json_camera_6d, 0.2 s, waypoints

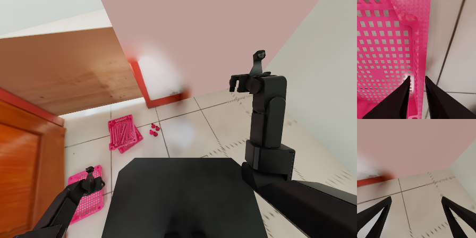R 297 -178 466, 9 -44 89, 99 -5 -12, 99. L -483 413 621, 0 50 86, 92 -34 20, 29. Base. Camera 769, 0 -50 -87
{"right": {"position": [0.297, -0.178, 0.466], "rotation": [-0.101, -0.895, -0.435, 0.991, -0.052, -0.124], "gripper": 0.099}, "left": {"position": [-0.483, 0.413, 0.621], "rotation": [-0.396, -0.795, 0.459, 0.918, -0.340, 0.203], "gripper": 0.029}, "base": [0.000, 0.000, 0.000]}

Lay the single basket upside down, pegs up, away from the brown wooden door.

{"right": {"position": [0.297, -0.178, 0.466], "rotation": [-0.101, -0.895, -0.435, 0.991, -0.051, -0.126], "gripper": 0.099}, "left": {"position": [-0.482, 0.412, 0.621], "rotation": [-0.396, -0.796, 0.458, 0.918, -0.341, 0.202], "gripper": 0.000}, "base": [0.000, 0.000, 0.000]}
